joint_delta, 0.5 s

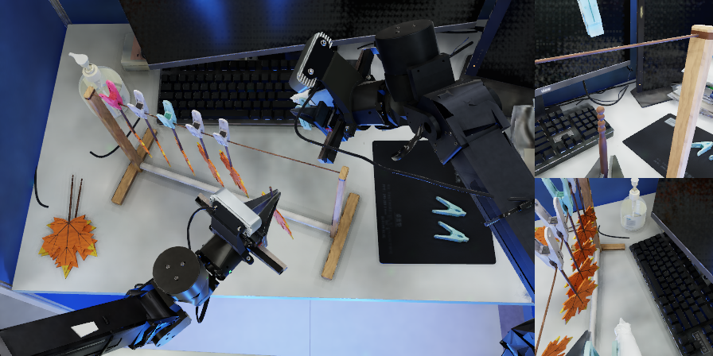R joints 27 101 110 -51 -35 -30, 381 -8 332, 27 79 -55, 95 -33 -1, 16. L joints -48 74 23 54 -9 3, 287 34 225, 78 -62 -1, -62 -78 0, 2. Camera 7 -19 987, 38 8 -92, 5 -100 -6

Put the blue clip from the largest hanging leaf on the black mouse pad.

R442511491388508387484 L560340476251499459498
